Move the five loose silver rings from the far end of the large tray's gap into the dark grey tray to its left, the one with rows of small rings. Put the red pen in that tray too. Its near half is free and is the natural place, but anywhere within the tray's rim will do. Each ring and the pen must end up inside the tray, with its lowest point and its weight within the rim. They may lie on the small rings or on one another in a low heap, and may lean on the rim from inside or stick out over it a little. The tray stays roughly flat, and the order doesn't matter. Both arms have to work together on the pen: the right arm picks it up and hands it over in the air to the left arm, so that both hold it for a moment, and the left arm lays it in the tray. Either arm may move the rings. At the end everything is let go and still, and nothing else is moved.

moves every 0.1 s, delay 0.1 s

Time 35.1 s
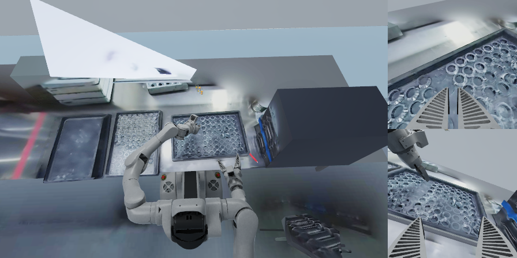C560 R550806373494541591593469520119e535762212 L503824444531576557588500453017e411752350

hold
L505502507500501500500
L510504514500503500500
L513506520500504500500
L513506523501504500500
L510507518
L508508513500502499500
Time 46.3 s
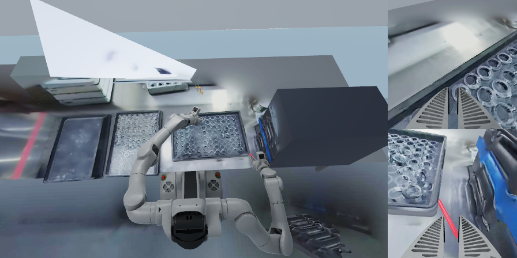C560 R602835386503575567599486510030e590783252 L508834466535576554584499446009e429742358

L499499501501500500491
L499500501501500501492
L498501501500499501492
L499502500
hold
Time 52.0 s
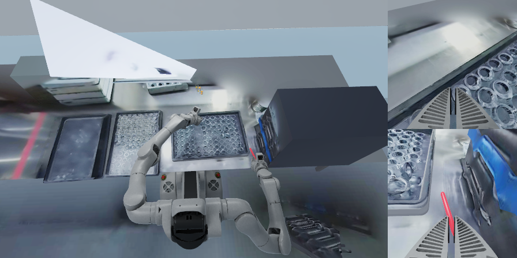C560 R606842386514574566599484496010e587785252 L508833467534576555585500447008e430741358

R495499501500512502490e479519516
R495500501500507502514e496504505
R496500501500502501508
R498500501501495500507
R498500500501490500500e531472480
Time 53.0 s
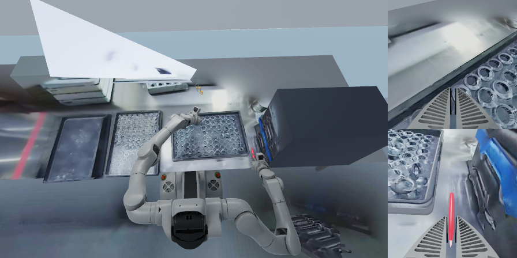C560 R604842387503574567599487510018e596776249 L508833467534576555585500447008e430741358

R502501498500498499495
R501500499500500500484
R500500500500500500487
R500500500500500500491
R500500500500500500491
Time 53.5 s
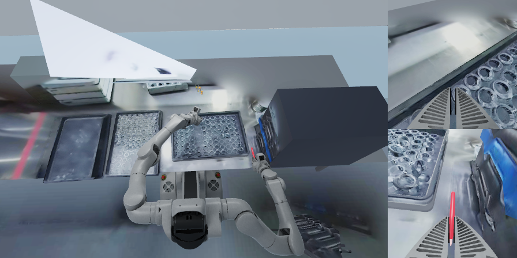C560 R604842386501574567598486514009e598773248 L508833467534576555585500447008e429741358

R500500500500500500491
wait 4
R500491499 L499488500
R499482498 L498476500
R496472497 L485464495
R495467496 L472460490
R493460496 L454475482
R491455497 L445490475
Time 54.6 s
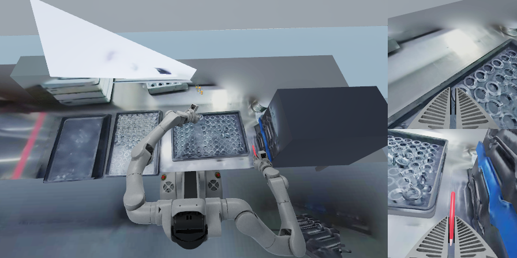C560 R604830386501574567598486513009e599771249 L503820462535576555585499447008e418741356

R477455502504494499491 L439497472500500500492
R465458507508489497491e506484489 L439498472
R452471510511484495491e500481475 L438498472
R443483511512480494491 L440498471
R441489511513478495491 L440499471
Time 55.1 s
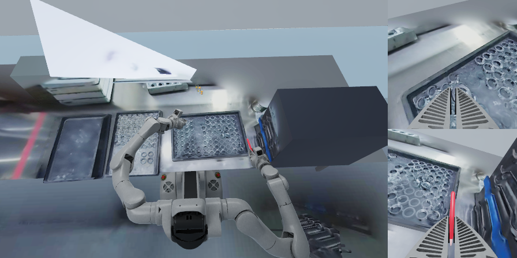C560 R588810389493565576594478528009e601767246 L477816448536575555584499446008e391745342

R445490511514479495491 L441500471
R450493511514479495491 L441502471
R454494512514479494491 L442503471501499500492
R458494512515479494491 L444506472
R459494512515479494491 L446509473
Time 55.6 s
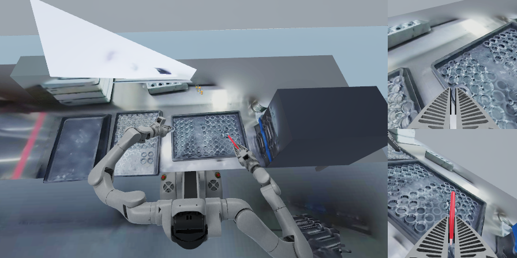C560 R562806395468547583576460552009e601762240 L450815433536575555584499446008e372740321

R462495512515479494491 L447509475
R462493514515478494491e508514527 L448509475
R463492514515478494491e509516534 L449509475
R464489516516479494491 L449509475
R463490516517479494491 L449508476e497491459
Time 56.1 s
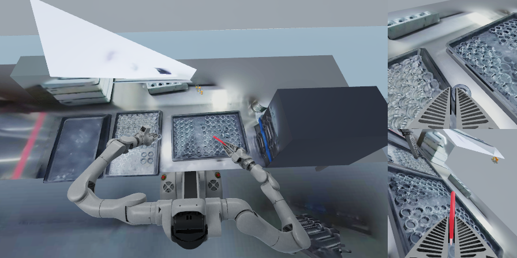C560 R542806399442531575549440563009e604766252 L427817421536574556585500447008e363728301

R463489517517478493491 L449524464497500501492
R462487519517478493491 L443533454495501501492e494529449
R461485520518479493491 L435533450495501501492e493539442
R459484522519479493491 L426538444494499500492e494541438
R457481524519479494491 L422540442493497499492e497534441
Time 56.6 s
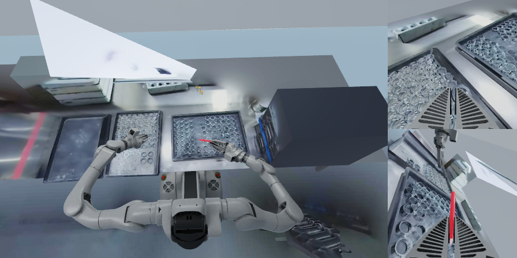C560 R519808402417521551515420558009e603774281 L406815413536572559583504444008e362732284

R454479526519480495491 L438546448493497499492e500524456
R450480526519480496491 L462542464496498498492
R446483523518479496491 L482535484
R443483522518479496491 L491535494
R446484520516481497491 L497527499
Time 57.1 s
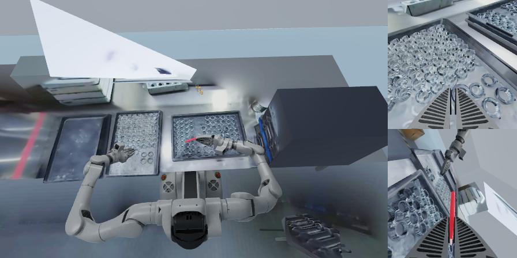C560 R494808409405520523489407534009e586784313 L388836396536576555585498447008e362741270

R450485517514483498491 L497515504
R462486515509490500491 L499506505501501501514
R471485513504495501491 L500500505501501501511
R485493507e498491511 L500498504501500501510e501506499
R494495502e505494503 L500498503e501507498
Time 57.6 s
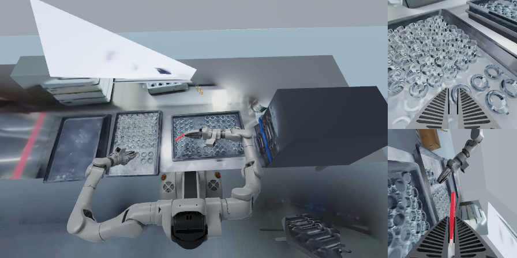C560 R478805414403520510483404520009e569780335 L387841396535576555585499447017e362743271

R503497505 L502498502
R501497504 L502498502
R500497503 L501498501
R500497503 L501498501
R500497502 L501498501
R500498502
R500498502 L501499501
R500498502 L501498501
R500498502 L501498501
R500498502 L501499501
R500498502
R500498502
R500498502
R500499502
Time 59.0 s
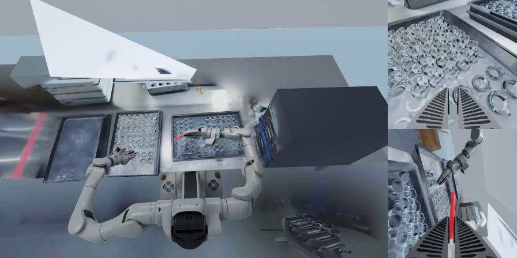C560 R477805414403520510482403519009e570779336 L387841397535576555585500447018e363745270

hold
hold
L501487501
L501475501
L506462498
L512455496499502500500
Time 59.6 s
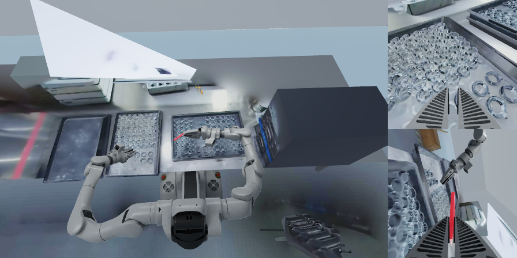C560 R477805415403520510482403519009e570779336 L387833398535575557585501447018e362743270

L529462496499504500500
L543471497498505500500
L548477500499505500500
L548478503501506501500
L549481502501506500506
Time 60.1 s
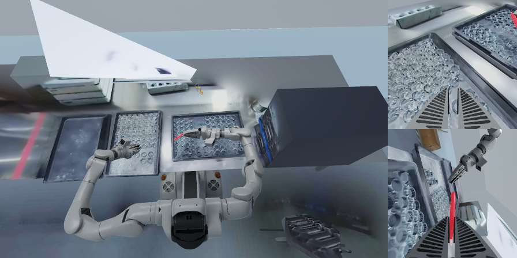C560 R477804415403520510482403519009e570779336 L407816398540575552580499440018e362738273

L548480503500506500506e500499520
L547480504500506501505e501498524
L547474508502505501500
L547474508503505501500
L546475507502505501500
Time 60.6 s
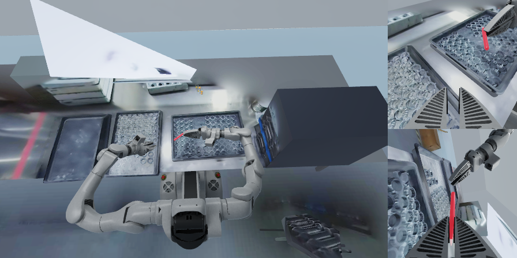C560 R477804415403520510482403519009e570779336 L430810398545576547575497433024e362737283

L545473508502506502500
L543468513504506502500e504502538
L542462517506505501505e506520539
L548464513505505499505
L535472510504503500500
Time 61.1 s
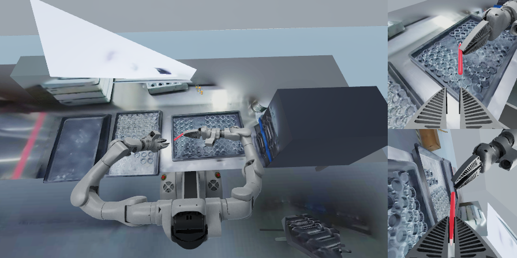C560 R477804415403520510482403519009e570779336 L455801400548576543568498426028e363735300

L525478506e506497523
L512488503e502490510
L501489507
L499496503
hold
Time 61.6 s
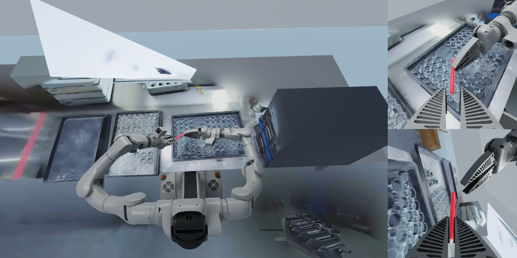C560 R477804415403520510482403519009e570779336 L461796402549575544567500425028e365736308

hold
hold
L503506503
L507511507
L511513512e504500511
L513514514e505497513
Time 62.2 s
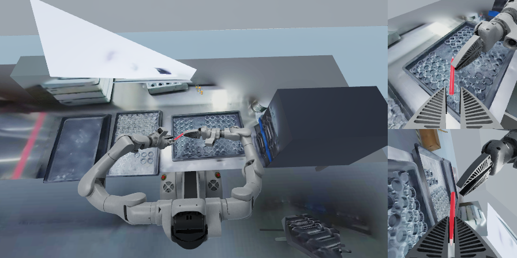C560 R477804415403520510482403519009e570779336 L463800402549576543566499425028e366737310

L508508516
L507506513
L507506508
L506505507e502495506
L503503505500500499472e500492503
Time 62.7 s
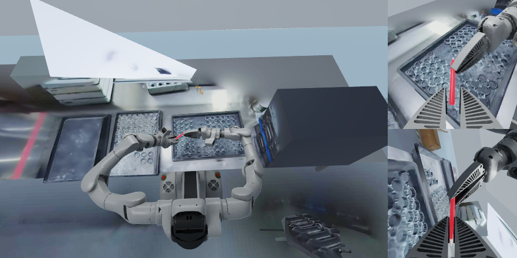C560 R477805415403520510482403519009e570779336 L467806407549576543566500425028e368738315

L499495506501499499472
L500497501500500500489
L501498501501500500490
L501499501501500500490
L501499501500500500490
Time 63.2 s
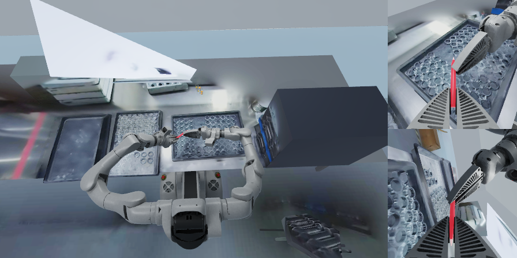C560 R477804415402519510483403519009e570779336 L467806408549576544567500425011e368737316

hold
hold
hold
hold
R500500500500500500525
R500500500500500500525
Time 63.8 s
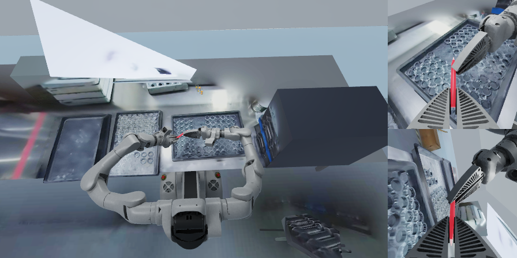C560 R477804415403520511483403519011e570779336 L467806408549576543567500425011e368737316

R500500499500500500521
hold
hold
hold
hold
